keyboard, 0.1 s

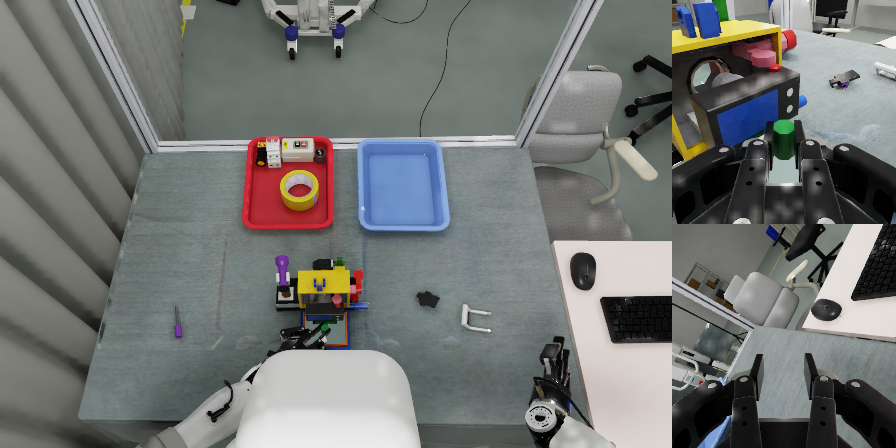R 498 1126 328, 44 26 86, 45 77 -46, 40. L -28 1207 393, 66 24 71, 73 1 -68, 18. Camera 1292, 0 87 49, 100 0 0

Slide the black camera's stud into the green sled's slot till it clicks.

R> x1 L> w2 k1 x18
